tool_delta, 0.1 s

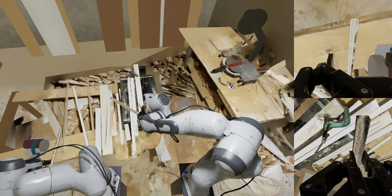R -44 1003 514, -39 90 21, -52 -2 -86, 17. L -797 1337 270, -2 92 39, -100 0 -4, 88. Camera 1461, 0 84 54, 100 0 0

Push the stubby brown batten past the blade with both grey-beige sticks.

R508486486503501504483 L497500519500500500460
